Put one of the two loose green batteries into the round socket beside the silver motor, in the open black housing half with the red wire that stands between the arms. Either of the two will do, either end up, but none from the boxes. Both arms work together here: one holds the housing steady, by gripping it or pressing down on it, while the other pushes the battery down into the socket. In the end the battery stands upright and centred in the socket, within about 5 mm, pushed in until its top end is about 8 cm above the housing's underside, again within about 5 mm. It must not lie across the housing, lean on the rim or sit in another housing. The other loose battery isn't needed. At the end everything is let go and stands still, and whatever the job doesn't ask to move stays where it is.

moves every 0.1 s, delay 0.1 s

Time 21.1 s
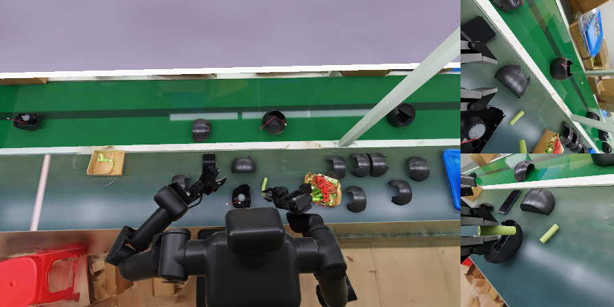C572 R540806301446579528523546414016e593773204 L492802323557565550565502424038e405765236

R488495492488506511490 L519512495498518502500
R489495493488507512490e502501503 L519512495498518502500
R490497494487508511490e508499505 L518513497499518502500
R489499494487507509490 L518514496499518502500
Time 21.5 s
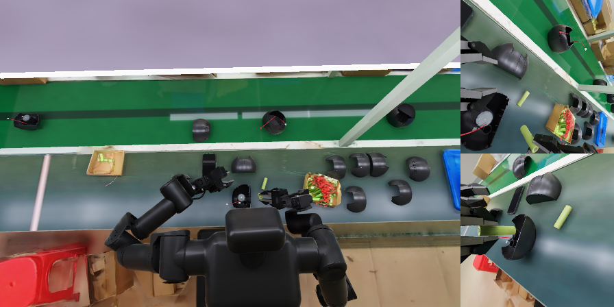C572 R536805297435574518505528404016e593773204 L502807320568568529537502407038e405763249

R487498494488506511490 L518515496498518502500
R487499496489507510490e502502504 L519514497498516501500
R491501498490507507490e510500507 L516513498499513500500
R491500497492504506490 L513511497499510500500
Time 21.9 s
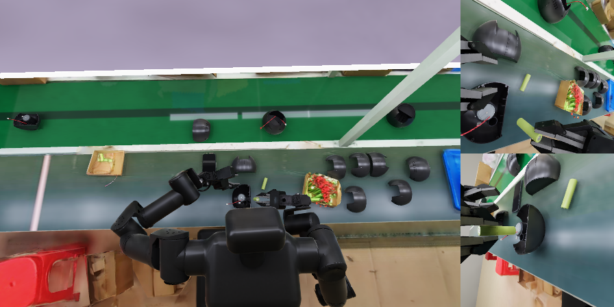C572 R531806294427567512493510401016e593774205 L510812318571570509512502401038e408764259

R494498500496502504490 L506507499499504500500
R496499501498501503490e513499507 L505506500499502499500
R496500501498502503490e519497510 L505507499499502499500
R497501500498501501490 L505507498499502500500
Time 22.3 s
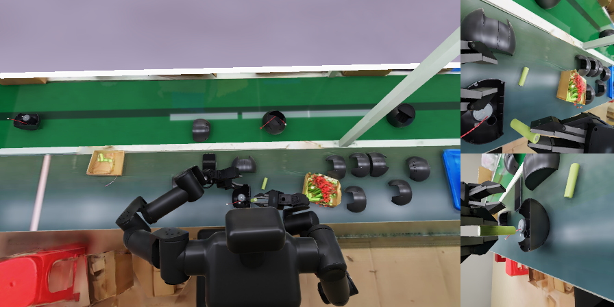C572 R529807294424564511489505401016e596774207 L514815318571571504504501400038e411765263

R496499500498501502490 L504506499
R496499501 L503505499499501499500
R497500501498501502490e510499507 L502505499
R497499501498501502490e512499509 L502505500500501499500
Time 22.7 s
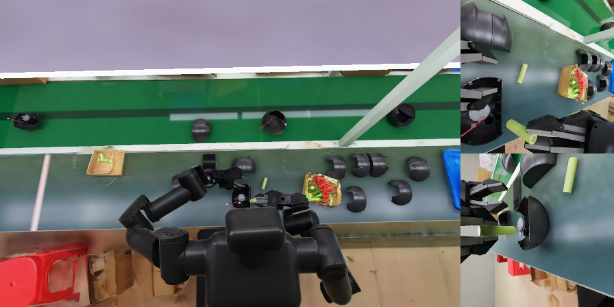C572 R528807294422562510488501401016e598773208 L516816317570571501501501400038e412766264

R498500501499501501490 L503505499
R497499501 L501504499499500499500
R498498501 L499502500
R498498501e503500504 L498501501
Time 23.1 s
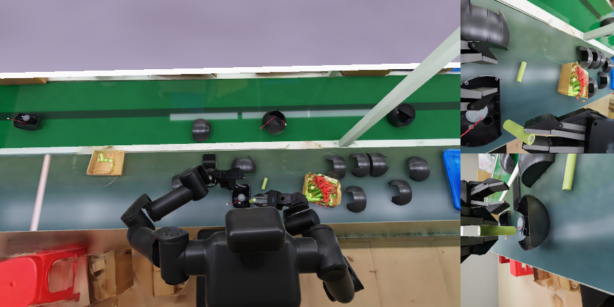C572 R528808294422562510487500401016e600773210 L517817317570571500499501400038e413766265

R498498501e503500504 L498501500
R499498501 L498502500
R499498501 L498502500
L497502500
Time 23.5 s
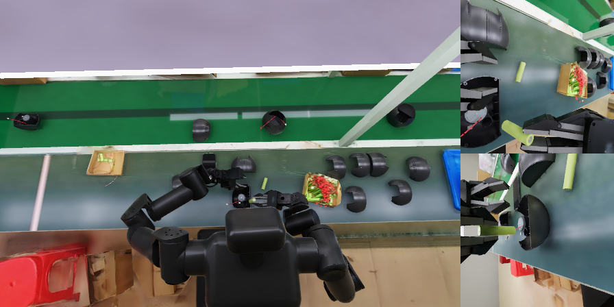C572 R528807294422561510487500401016e601773210 L517817317571571500499501400038e413766265

L498501500
hold
hold
hold
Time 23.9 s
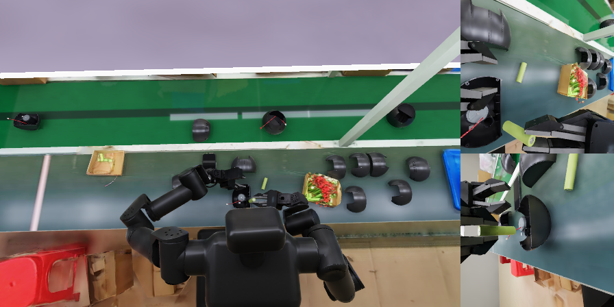C572 R528807294422561510487500401016e601773210 L517818317571571500500500400038e413766265

hold
R493504499 L504508498500500500486
R488508499499500499490 L507514498500500500486
R490507499 L507512497499500500491
R492506501 L505510498
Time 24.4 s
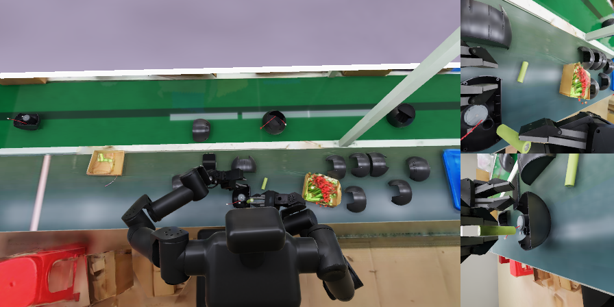C572 R524809294422562510487499401016e600774211 L518822316571571500500500400024e414767265

R494508501 L504510499
R494507500500500499490 L503509498
R495505500 L503507499
R496505500 L503506500
